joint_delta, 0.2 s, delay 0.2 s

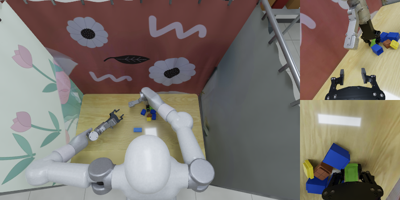R joints 71 -10 -100 -28 8 27 68, 506 28 21, 0 0 -100, 98 21 0, 30. L joints -49 80 98 -105 -34 -24 10, 417 231 142, 74 -59 -31, -67 -60 -44, 42. Camera 13 -3 1288, 41 1 -91, 0 -100 -1

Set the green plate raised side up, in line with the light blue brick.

R551547508399505551533487 L500500500500500500500501
